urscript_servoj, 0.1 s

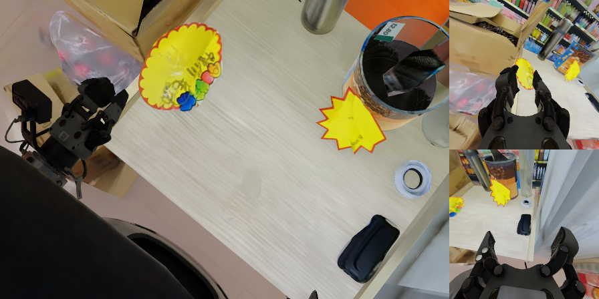R joints -138 -67 85 -113 -76 7 -21, 252 -244 143, 96 14 -26, 15 -99 2, 121. L joints 103 -60 -44 -78 31 6 64, 286 242 93, 100 0 -1, 0 -90 44, 27. Camera 210 -40 1023, 12 10 -99, 63 -78 0
servoj([-2.4086, -1.1689, 1.4862, -1.9796, -1.3336, 0.1289, -0.3674]) # right
rq_move(0) # right
servoj([1.7915, -1.0407, -0.7636, -1.3665, 0.5374, 0.1106, 1.1163]) # left
rq_move(199) # left

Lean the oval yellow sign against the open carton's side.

servoj([1.8266, -1.0237, -0.7581, -1.4077, 0.5450, 0.1307, 1.1297]) # left
rq_move(196) # left
